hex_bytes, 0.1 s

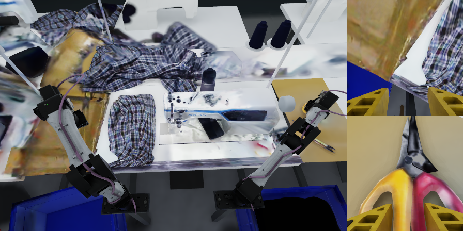R 768 954 660, 47 67 57, 77 0 -63, 31. L -413 716 419, -18 95 27, 85 0 53, 40. Camera 976, -2 84 55, 100 2 0

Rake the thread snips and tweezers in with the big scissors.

7E68097FC7F07E6822FFF80080080080080080095F
